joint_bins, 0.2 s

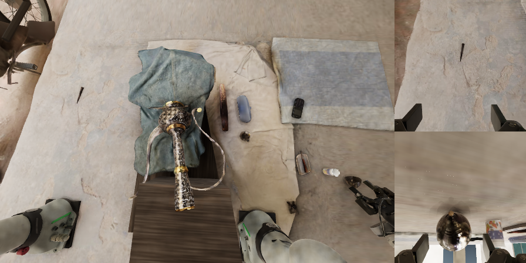R joints -77 36 -12 -118 62 104 24, 210 -928 43, 77 35 -53, -40 91 1, 72. L joints 4 -63 5 -162 1 126 7, 353 525 390, 47 0 -88, 1 -100 1, 88. Camera 298 -197 685, 20 3 -98, 5 -100 -2

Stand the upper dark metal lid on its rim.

128 130 129 128 129 129 127 209 128 128 128 128 128 128 128 255
